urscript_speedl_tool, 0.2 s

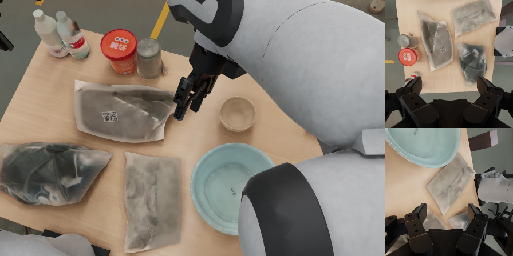R -11 676 311, -35 76 -56, -48 -65 -59, 64. L -249 389 323, 1 100 2, -30 2 -96, 85. Camera 872, 0 93 37, 100 0 0

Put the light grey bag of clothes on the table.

speedl(in_tool([0.002, 0.000, 0.001, 0.01, 0.00, 0.02]), a=5) # right
rq_move(63) # right
speedl(in_tool([0.000, 0.000, 0.000, 0.00, 0.00, 0.00]), a=5) # left
rq_move(0) # left
